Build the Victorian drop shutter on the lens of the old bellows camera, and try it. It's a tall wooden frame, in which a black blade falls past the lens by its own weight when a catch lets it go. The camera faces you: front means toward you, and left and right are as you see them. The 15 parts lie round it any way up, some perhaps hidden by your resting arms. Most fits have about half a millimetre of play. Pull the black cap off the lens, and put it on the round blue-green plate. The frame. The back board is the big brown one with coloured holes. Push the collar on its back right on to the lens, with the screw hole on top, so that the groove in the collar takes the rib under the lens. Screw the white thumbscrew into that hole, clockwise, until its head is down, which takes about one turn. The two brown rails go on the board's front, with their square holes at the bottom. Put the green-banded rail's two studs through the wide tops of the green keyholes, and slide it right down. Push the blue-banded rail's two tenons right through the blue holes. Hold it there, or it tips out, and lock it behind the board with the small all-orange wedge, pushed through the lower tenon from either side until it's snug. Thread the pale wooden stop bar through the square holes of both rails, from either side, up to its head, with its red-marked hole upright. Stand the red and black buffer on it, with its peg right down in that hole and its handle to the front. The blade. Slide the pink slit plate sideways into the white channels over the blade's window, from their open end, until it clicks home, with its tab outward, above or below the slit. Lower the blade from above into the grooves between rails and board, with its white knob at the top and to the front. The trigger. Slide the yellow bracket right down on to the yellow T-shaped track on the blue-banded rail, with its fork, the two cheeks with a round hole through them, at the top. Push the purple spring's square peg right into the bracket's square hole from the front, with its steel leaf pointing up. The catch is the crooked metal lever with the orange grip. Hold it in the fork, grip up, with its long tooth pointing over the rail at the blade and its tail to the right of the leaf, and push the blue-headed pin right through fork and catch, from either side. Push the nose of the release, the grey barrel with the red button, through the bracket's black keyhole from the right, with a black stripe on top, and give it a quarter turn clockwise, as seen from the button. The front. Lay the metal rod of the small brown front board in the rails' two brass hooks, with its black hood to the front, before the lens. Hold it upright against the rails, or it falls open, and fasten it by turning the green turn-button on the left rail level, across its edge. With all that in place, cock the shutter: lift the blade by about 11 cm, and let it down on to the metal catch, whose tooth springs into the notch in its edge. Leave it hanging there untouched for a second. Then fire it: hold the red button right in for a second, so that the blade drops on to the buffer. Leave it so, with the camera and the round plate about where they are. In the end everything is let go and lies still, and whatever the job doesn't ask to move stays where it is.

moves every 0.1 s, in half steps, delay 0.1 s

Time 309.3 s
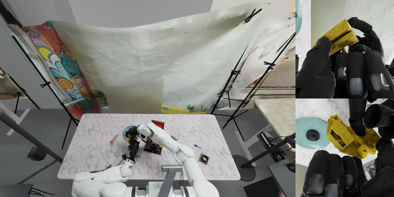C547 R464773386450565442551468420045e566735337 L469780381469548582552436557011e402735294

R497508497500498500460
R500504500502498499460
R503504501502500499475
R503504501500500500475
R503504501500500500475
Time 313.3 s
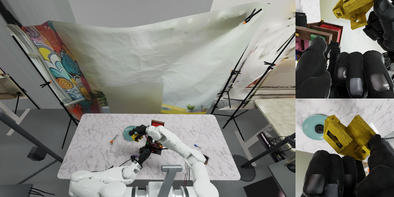C547 R478754382429556457539480410029e588742330 L499771366496562578570446546023e400730296

R562458500505518518490 L569486490491520499500
R535470495502510512490 L542488497496512500500
R537474496502510510490 L542486497497512499500
R554470501503514514490 L554490494493516498500
R566466504504518516490e546526452 L565486492493520498500
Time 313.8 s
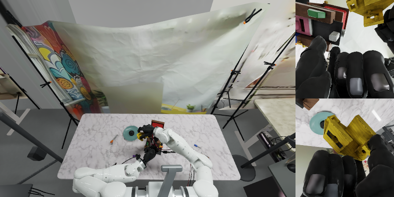C547 R491746383418548469528487405029e598746323 L513769364508567573576448539023e403732301

R540478499504510509490e524520467 L540488497496512500500
R543482500504510511490 L540488497496512500500
R558478501503514514490 L555490494494516500500
R570474503504518516490 L566486494493520498500e528498545
R541482501504512511490 L540490497496512500500e518494530
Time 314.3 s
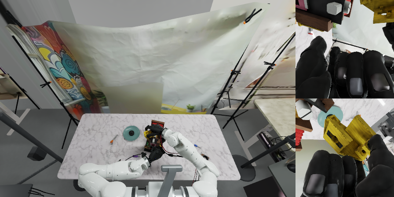C547 R505740383410539481518493402029e608750312 L526766362518572567581450532023e408733307

R545492500502512512490 L511494502
R562494500502516516490
R569494501504518516490
R566504498505520518490
R569516497505522519490
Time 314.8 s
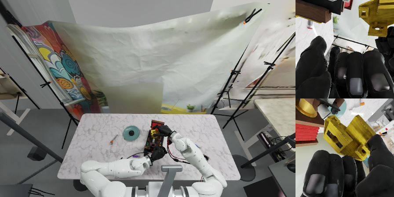C547 R519739383404526495504498400029e615754297 L528766362519572566582451530023e409732310

R558522495504518516490
R549536494503516514490
R548548492502516516490
R550560491499518515490
R547560495501518514490
